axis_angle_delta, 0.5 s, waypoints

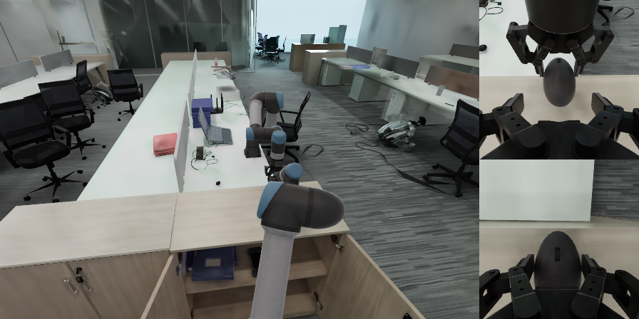R -70 -134 482, 0 0 -100, -100 -9 0, 58. L -74 -49 531, 6 -70 -71, -100 -9 0, 85. Camera 195 1022 1342, -4 -85 -53, -100 4 0

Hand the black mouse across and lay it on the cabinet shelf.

right position: 0.0 0.0 0.0; rotation: 0.17 0.28 -0.94 0.1; gripper: 1.8
left position: 0.0 -5.4 -5.4; rotation: 0.03 -0.01 1.00 1.1; gripper: 7.8
